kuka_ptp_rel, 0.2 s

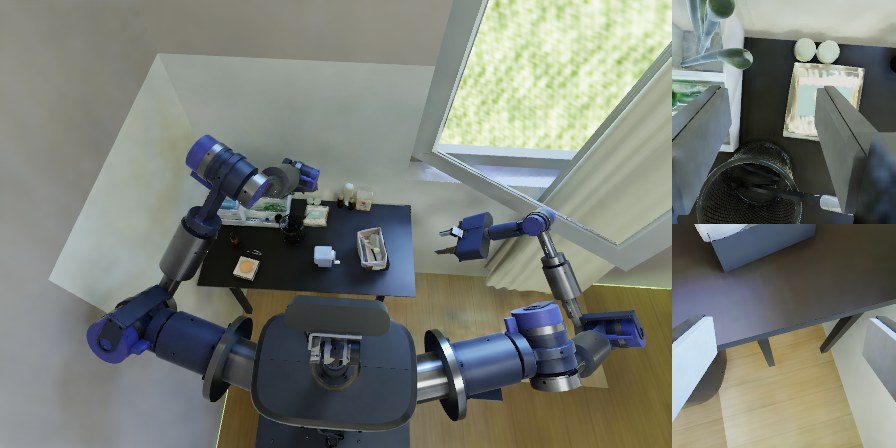R joints 111 -37 -90 -103 88 87 -40, 437 -332 164, 17 63 -76, 96 -26 0, 65. L joints -50 110 92 -97 165 22 -21, 599 183 190, 40 2 -92, 6 -100 0, 38. Camera -174 -6 1301, 50 3 -86, 7 -100 0

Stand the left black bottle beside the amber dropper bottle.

R: GRIP(64.4)
L: PTP_REL {A1 3.61, A2 -2.50, A3 -3.65, A4 5.81, A5 0.00, A6 -0.24, A7 13.72}
L: GRIP(37.0)
